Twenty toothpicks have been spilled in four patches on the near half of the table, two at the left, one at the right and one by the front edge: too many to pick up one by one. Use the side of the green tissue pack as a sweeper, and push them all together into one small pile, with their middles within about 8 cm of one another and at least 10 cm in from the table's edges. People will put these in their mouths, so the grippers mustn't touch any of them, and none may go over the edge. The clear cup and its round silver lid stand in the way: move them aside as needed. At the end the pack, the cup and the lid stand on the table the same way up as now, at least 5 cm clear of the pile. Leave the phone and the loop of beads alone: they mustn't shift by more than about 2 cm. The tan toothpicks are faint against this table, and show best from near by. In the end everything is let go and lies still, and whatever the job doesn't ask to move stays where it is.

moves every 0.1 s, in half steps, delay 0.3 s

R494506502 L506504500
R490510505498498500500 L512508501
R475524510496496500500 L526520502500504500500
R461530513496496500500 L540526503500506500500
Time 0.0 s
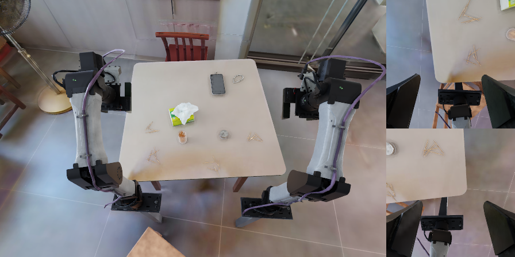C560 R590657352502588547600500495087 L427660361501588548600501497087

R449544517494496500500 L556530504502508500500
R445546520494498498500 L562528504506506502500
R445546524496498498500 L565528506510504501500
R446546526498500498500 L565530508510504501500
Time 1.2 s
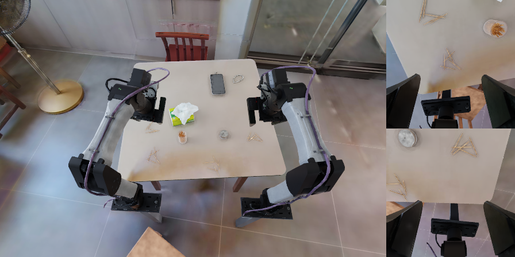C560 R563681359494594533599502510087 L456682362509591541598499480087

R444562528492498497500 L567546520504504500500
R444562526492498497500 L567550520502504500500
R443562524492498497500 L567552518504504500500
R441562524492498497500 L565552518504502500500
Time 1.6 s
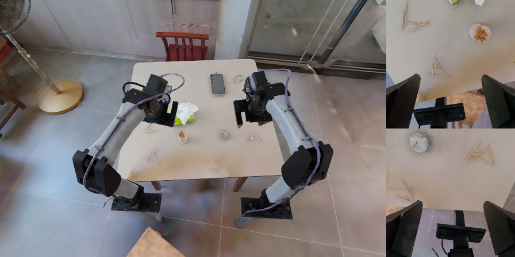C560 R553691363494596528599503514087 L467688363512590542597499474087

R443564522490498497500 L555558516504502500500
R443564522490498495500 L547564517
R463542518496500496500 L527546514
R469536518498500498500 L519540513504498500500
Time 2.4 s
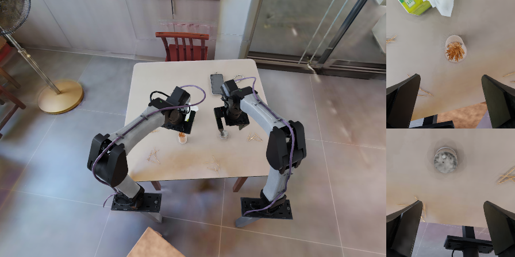C560 R538708368493598519598503520087 L482703365515590541595498469087

R492528503 L504514506
R494530500 L502514504
R496536494496502494500 L502514502
R496534494494500494500 L502514502
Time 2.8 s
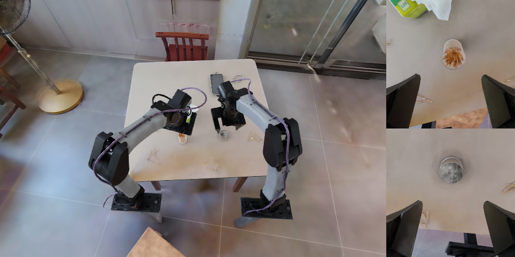C560 R535712370493598519598503521087 L483707365515590542595498469087

R498528494494500494500 L500514500
R500528494496502494500 L500512500
R499528492496502496500 L498512500
R499528492496502494500 L500510500
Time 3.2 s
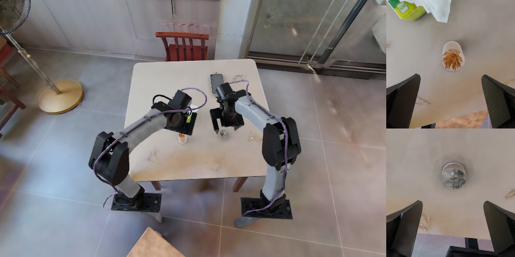C560 R534715371493598519598503521087 L483707366516589542595498469087

R499522492496500494500 L498510500
R499518492496500494500 L498510498
R501516492494502494500 L498510498
R503514490494502494500 L498510498
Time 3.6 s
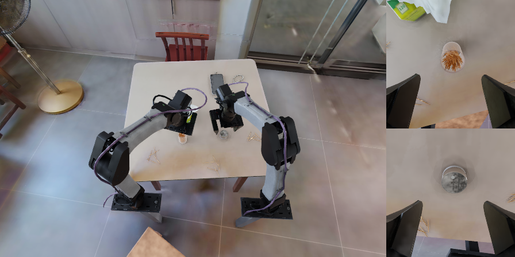C560 R534717371492598519598503521087 L483707366516589542595498469087

R503514490494502494500 L498510498
R503512490494502494500 L498510498
R503512490496502494500 L498508500
R503512490496502494500 L498506500
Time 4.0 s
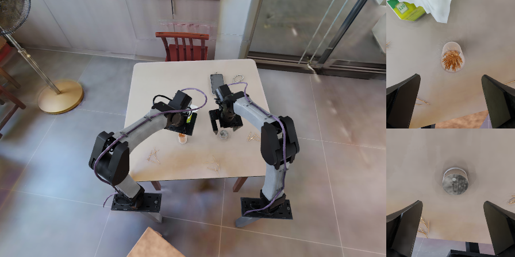C560 R534718371492598519598503521087 L483708366515589542595498469087

R503512490494502494500 L498506500
R503512490494502494500 L500506500
R503512490494502494500 L500506500
R503512490494502494500 L498506500
R503512490494502494500 L498506500
R503510490496502494500 L498506500
R503504492 L498506500
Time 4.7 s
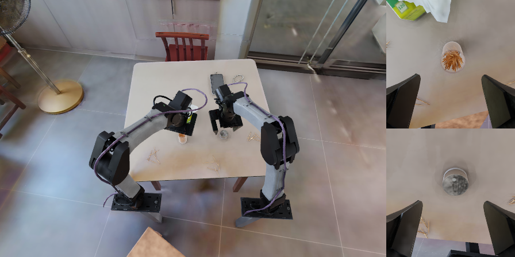C560 R534718371493598519598503521087 L483708366515589542595499469087

R504498494 L498506500
R504498496 L498504500
R506498496
R504498496
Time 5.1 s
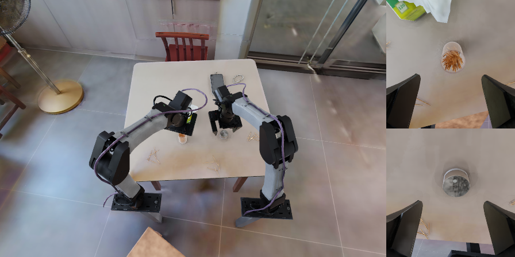C560 R533719371494598518598502520087 L483708366515589542595499469087

R504498496
R504498496
R504498496
R504498496
R504498496
R504498496
R504504496 L502506500
R502510496 L502512502
R502526500498498500493 L502528504500502500495
R502542502498498500493 L505542508500500500495
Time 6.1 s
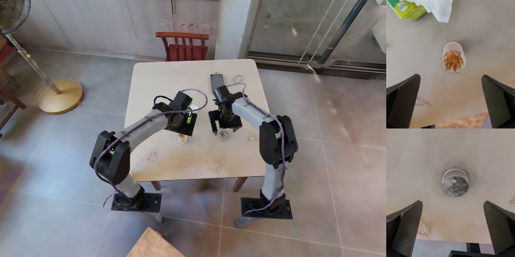C560 R534719371495598518598502520087 L483709366514590542595500469087

R503550508500498500491 L505550510500500500492
R501552512502498502495 L509546513502500498495
R497542518 L509536515
R497528520504500504500 L509526515506500496500
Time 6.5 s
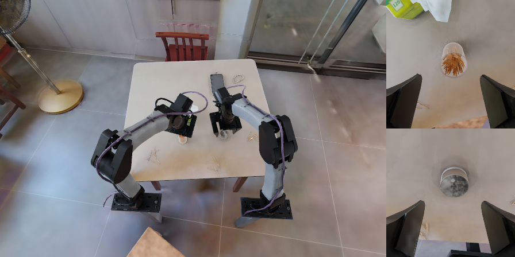C560 R535723369496599515598501520079 L483715365513590541595500469081

R497520520506500504500 L509520515506500498500
R499516516 L507518514
R499514514 L505516512
R501514514 L505516508
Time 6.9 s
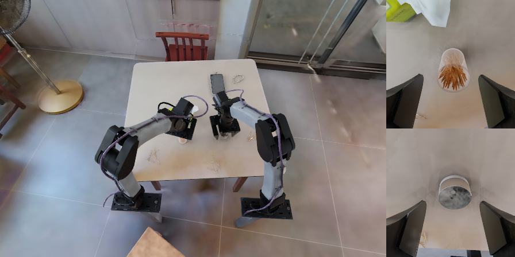C560 R534728370496599515598501520076 L483721367513590541595500469078

R501512512 L504516506502502498495
R503512510 L504518506502502498495
R503512510 L502512506
R503510508 L502506506
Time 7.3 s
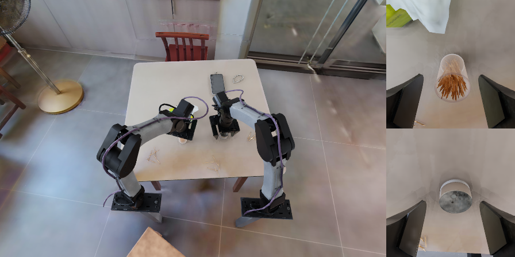C560 R534729370496599516598501520076 L484723368513590542595500470077

R503510508 L502500506
R503510508
R503510508
R503510510
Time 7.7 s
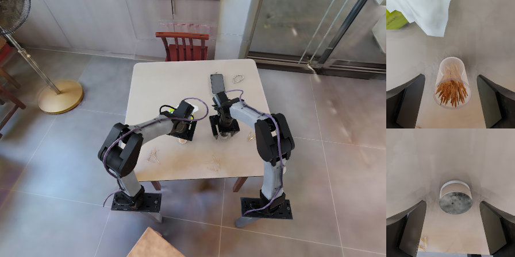C560 R534729370495599517598501520076 L484725368513590542595500470074

R503510510
R503510508
R503510508
R503510510
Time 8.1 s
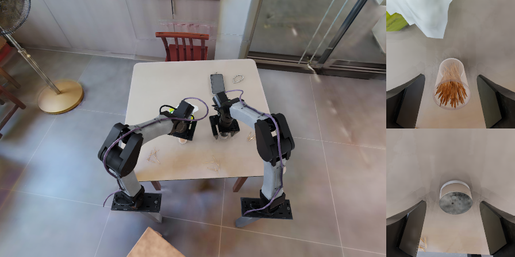C560 R534729370496599516598501520076 L484725368514589543595500469074

R503510510
R503510510
R503510508
R503508508
R502508506
R500506506
R500506506
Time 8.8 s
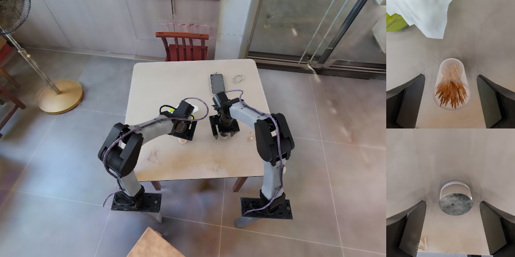C560 R534729371495598517598501520076 L484725368514589543595500469074

R500506506
R502506506
R500506506
R500506506
R500506506
R500506506
R500504506
R500504504
R502502502
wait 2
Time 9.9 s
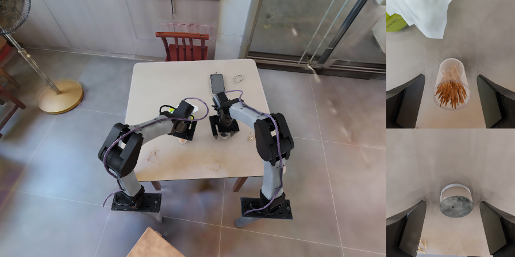C560 R534730371495598517598501520076 L484725368514589543595500469074

R502502502500498500460 L500500500500500500460
R502502502500498500460 L500500500500500500460
R502502502500498500460 L500500500500500500460
R502502502498500500461 L500500500500500500460
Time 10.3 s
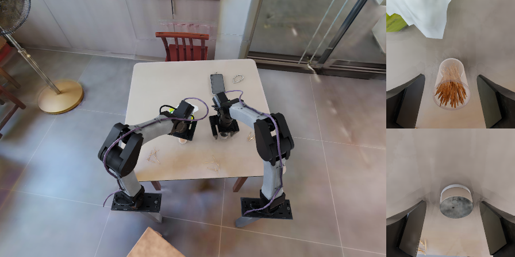C560 R534730371495598517598501520061 L485725368514589543595500469059

R502502502500500500462 L500500500500500500460
R502502502500500502462 L500500500500500500460
hold
R502492502 L500490500
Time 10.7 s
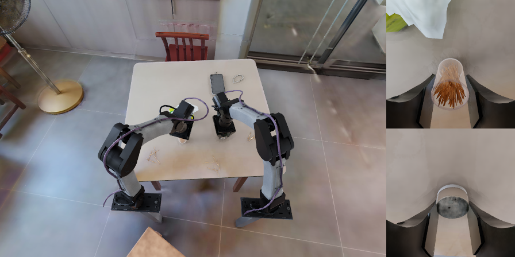C560 R534730371495598517598501520039 L485725368514589543595500469041

R502484502 L500482500
R502462502 L502458500
R502440504 L502434502
R511428513 L517422511
R522422523500502502490 L531420520
R542438531500506502490 L550440527
R557454536498508502490 L562466530
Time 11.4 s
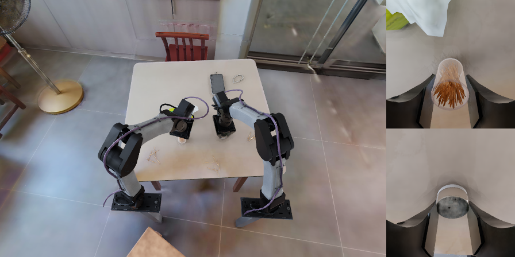C560 R534727372495598518598501520039 L485721369513590542595501469041

R563474538496508500490 L568488530494498504490
R563486542494508500490 L568492532494496504490
R559492542494506500490 L568484536498494502490
R557492542494506502490 L569480540500494502490
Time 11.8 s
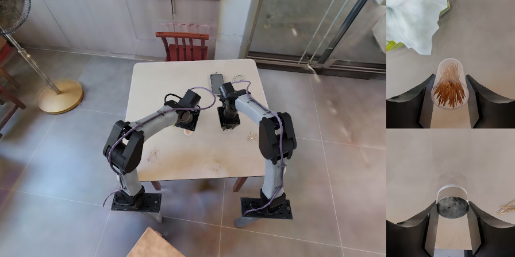C560 R542720380496598521599501515039 L495715375516589542594499466041

R557490544496504502490 L565482542500494502490
R557488546496506504490 L561486542500492504490
R551492541496504504490 L543490547500492506490
R546496535494504504490 L530492554500492506490
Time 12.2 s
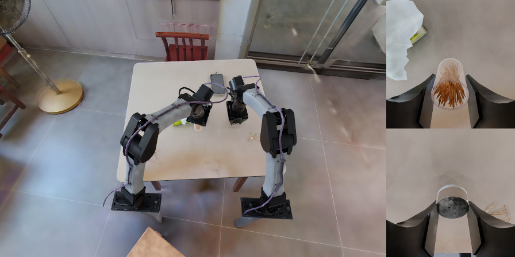C560 R552722389499598520600500509039 L508715382518589541594498465041

R532508522494502504490 L510496565501494508490
R517518513494500504490 L497498574501494508490
R504528500494498504490 L485504577499496508490
R496528500498496506490 L475506574499496508490
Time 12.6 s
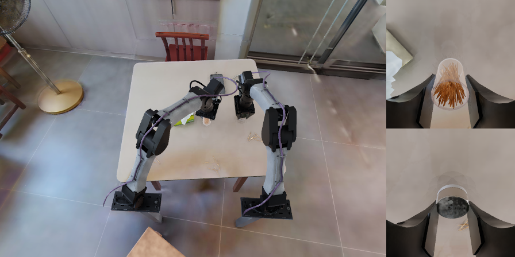C560 R561723397500598520600499504039 L518715391519589541594497465041

R494522500500498506490 L471504550497496508490
R494520500500498506490 L476514530497498508490
R494512506502498506490 L483518515496500506490
R494510506502498506490 L487516511
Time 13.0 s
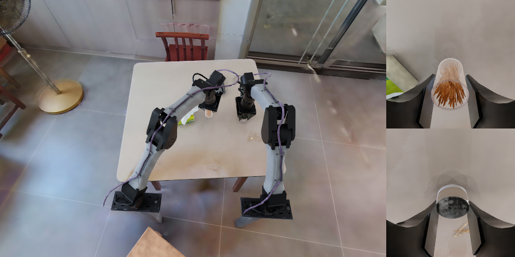C560 R562728395500599517600499504039 L518717404517589543594498467041

R494508504500498506490 L489516511
R494506502498498506490 L489514511
R496504502 L489514511
R496504502 L489520511
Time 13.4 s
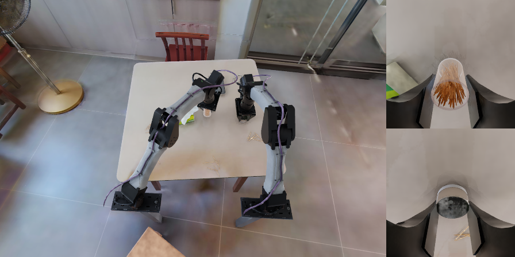C560 R562729396500598518600499504039 L517721405515590541594500466041

R496500502 L489518511
R496498502 L491512513
R496498502 L493512513
R496498502 L491508513
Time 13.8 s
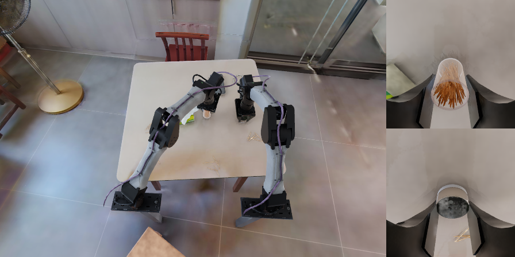C560 R562730396500599517600499504039 L517724405514590540594500466041

R496498502 L491502511
R496498502 L491500509
R498498502 L488500507
L486500507
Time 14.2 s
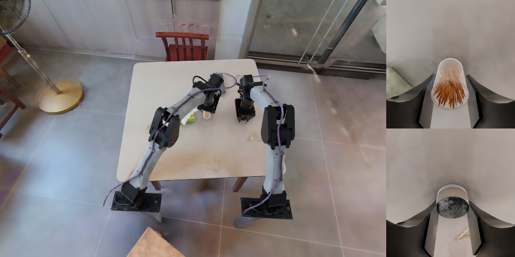C560 R562730396499599517600500505039 L517725405515590541594500466041

L488500505
L488500507
L488500507
L488500507
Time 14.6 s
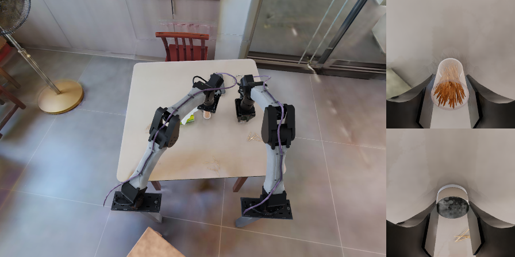C560 R562730396497599517600502505039 L517725406515590542594500466041

L488500507
L486500507
L488500505
L488500505
L490500503
L492500501
L492500501
L492500501
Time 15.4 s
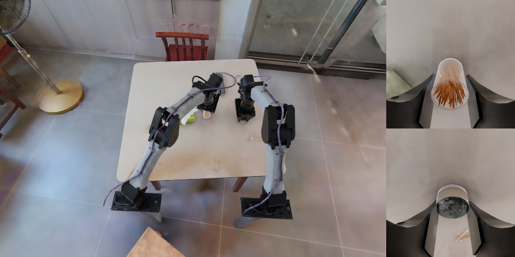C560 R562730396497599517600502505039 L517725406515590542594500466041

L492500501
L492500501
L492500501
L492500501
L492500501
L492500501
L492500501
L492500501
R500500500502500500534 L492500501500500502531
R500500500502500500534 L494500500500500502531
R500500500500500500531 L494500500498500502529
L502490502
L506488500
L510488497
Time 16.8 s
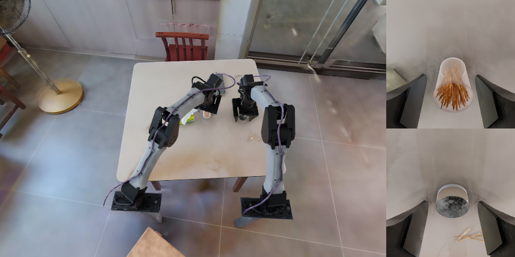C560 R562730396497598517600502505072 L515727406514590541594500467071

L510488497
R500486500 L508476493
R500472500 L505462488
R500440496502500500512 L500428472502502498511
R499416486498500498512 L495392460502502498511
R499408462498502498511 L487374457504510498511
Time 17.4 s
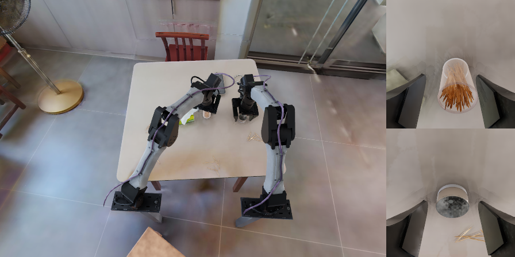C560 R561728398497598519600502505072 L514727406514590540594500467071

R500404444500504500500 L481364461508520497505
R499414418502506500500 L470392472508534499500
R496418404506508500500 L459426479504546504500
R493424400508508499500 L451456487502552506500
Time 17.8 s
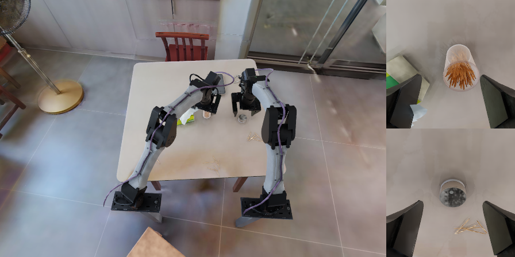C560 R561720398497598520600502505086 L512717403514591540594502465086

R494432408512510499500 L450466495502558504500
R490442416514510499500 L456460497506562502500
R489448423514510497500 L466448500510564497500
R490454445514508497500 L472440504514566495500
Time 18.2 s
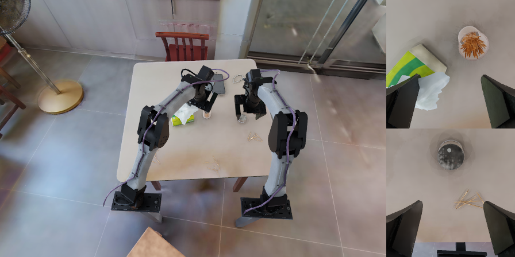C560 R562710384497598521600503502086 L502713400517592535584505447086

R493462460514508497500 L474442506516566495500
R496476476512506497500 L472454504514564495500
R499484482508506495500 L474464502510560497500
R499486490508504495500 L486466501510550495500
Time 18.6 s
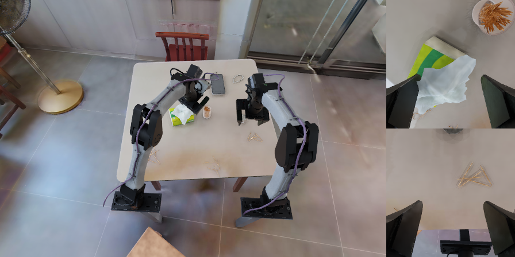C560 R561704374497597524600503499086 L493712401524593529566506425086

R497486492510504495500 L494468498508542495500
R497486492510502495500 L497472492504536496500
R497486492508502497500 L497472490504532496500
R497484492508502497500 L495474488502528498500
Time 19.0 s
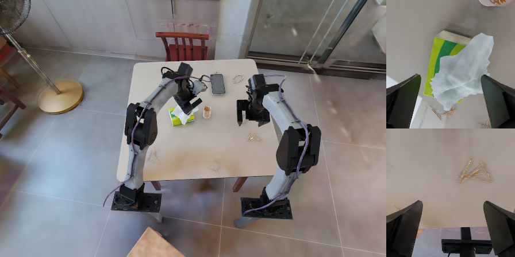C560 R561704373497597524600503498086 L486712402529593524548508412086

R497482492508502497500 L495476486502524498500
R497482492508502497500 L497478486500524498500
R497482492508502497500 L497480484500522498500
R497482492508502497500 L499476486500518496500
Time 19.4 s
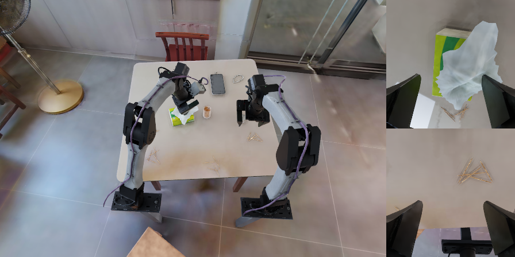C560 R561704373498597524600503498086 L484713403531593522536510407086

R497482492508502497500 L503476486500514496500
R497486492508502497500 L509474485500510494500
R500490496506502498500 L511474485498506494500
L513474485498504494500
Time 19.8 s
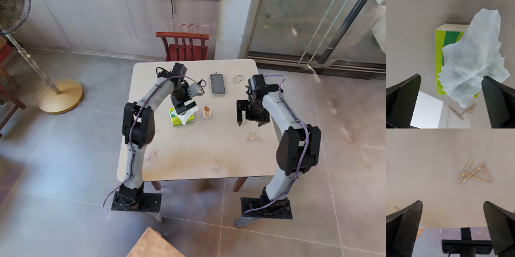C560 R561703373498597525600503498086 L482713404531593520529511405086

L513472485498504494500
L513472487500504494500
L513472487500504494500
L513472489500504494500
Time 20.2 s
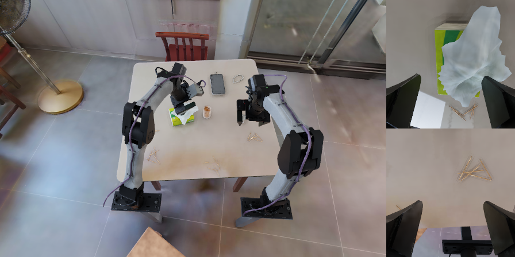C560 R561702372499596527600502498086 L482713403532593519528510405086

L513472487500504494500
L513472489500504494500
L513472487500502494500
L513472489500502494500
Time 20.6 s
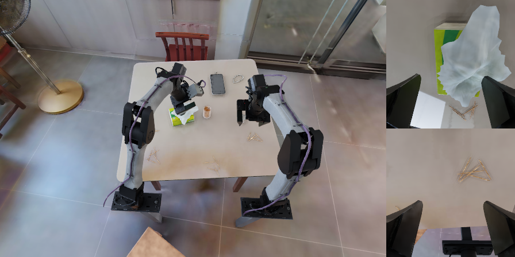C560 R561702372499596528600502497086 L482713403532593519528510404086

L513472487500502494500
L513472487500502494500
L513472487500502494500
L513472487500502494500
L513472487500502494500
L511474489
L511474489
L511474489
L511472491
L511472491
L511472491
L511474491
L511472491
L510474493
L510472493
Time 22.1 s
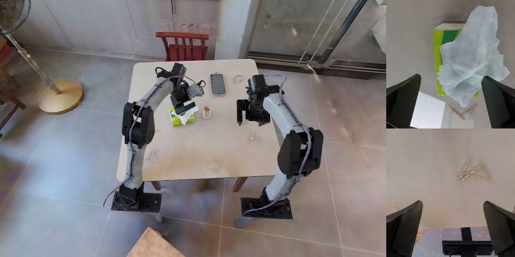C560 R561702372499596528600502497086 L482713403532593518527509404086

L510472495
L510474495
L510474495
L510474495
L509476491500502496500
L509478485
L509482481496502496500
L509486477494502496500
L509494479492502497500
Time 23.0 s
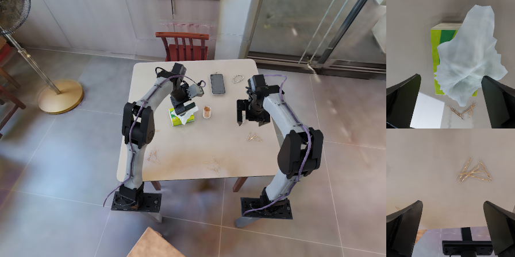C560 R561702372499596528600502497086 L482713402533593517527508404086

L509502481492502499500
L507518484490502501500
L507534486486502501500
L507536487486502501500
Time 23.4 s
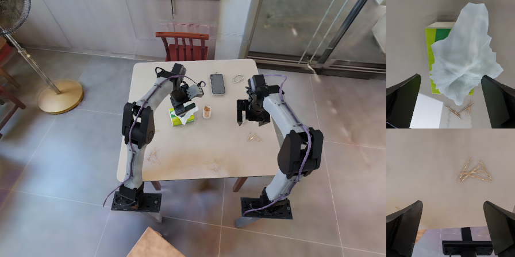C560 R561702372499596528600502497086 L482713400533593515527506404086

L507546487486502503500
L505552492486502503500
L505554492488500503500
L506552494488500505500
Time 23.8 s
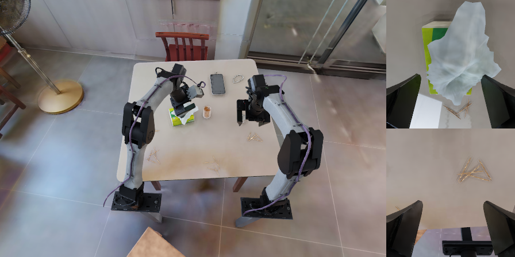C560 R561702372499596528600502497086 L482715400533594513527504404086

L506550494488500505500
L506550496490500505500
L506548498492500505500
L504546500494500504500
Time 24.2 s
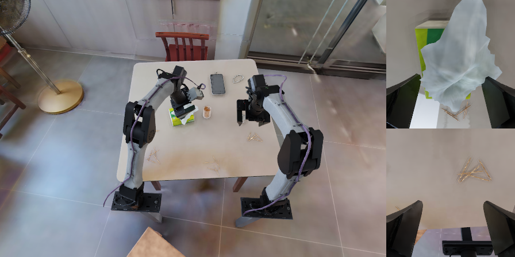C560 R561702372499596528600502497086 L482718399532594510527501404086

L504544500494500504500
L504542500494500504500
L504538500494500504500
L504536500494500504500
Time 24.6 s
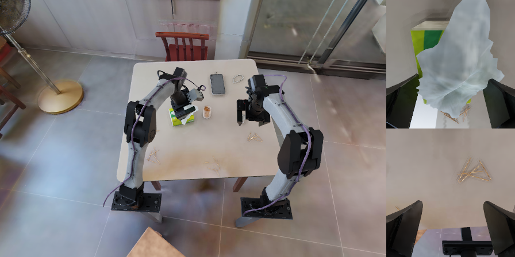C560 R561702372499596528600502497086 L481720399531595509527500404086

L504534500494500504500
L504534500
L504532500
L504530500
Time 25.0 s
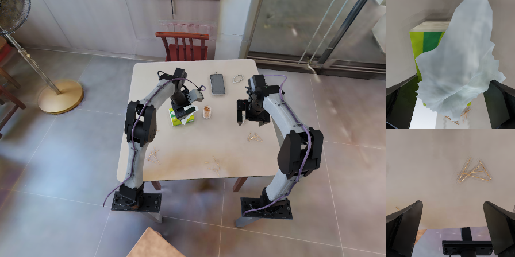C560 R561702372499596528600502497087 L481721399531595508527500404086

L504530500
L504530500
L506526500
L506518502
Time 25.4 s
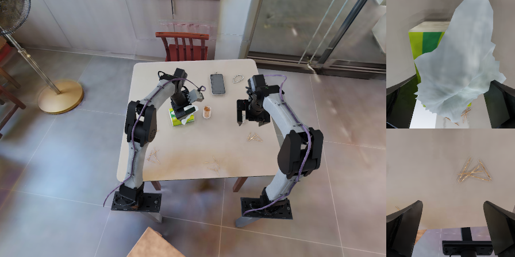C560 R561702372499596528600502497087 L481722399531595508527499404086

L506516502
L504516502
L504516502
L506516502
